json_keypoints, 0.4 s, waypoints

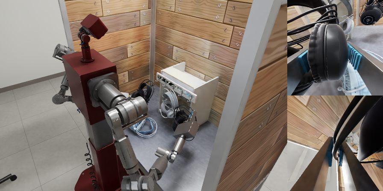R 453 -337 338, 87 39 29, -6 68 -73, 8. L 367 103 185, 85 -49 -21, -53 -81 -26, 52. Camera -288 -869 1057, 48 67 -56, 81 -58 0
{"right": {"points": [348.5, -384.3, 302.9, 454.0, -347.0, 348.5, 452.4, -327.9, 327.7]}, "left": {"points": [265.3, 161.4, 209.5, 348.4, 74.0, 175.4, 386.2, 132.3, 194.1]}}

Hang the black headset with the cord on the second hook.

{"right": {"points": [348.4, -384.4, 303.0, 453.7, -344.2, 345.4, 452.6, -330.7, 330.7]}, "left": {"points": [275.7, 57.3, 203.0, 366.3, -22.7, 199.1, 383.2, 2.0, 207.4]}}
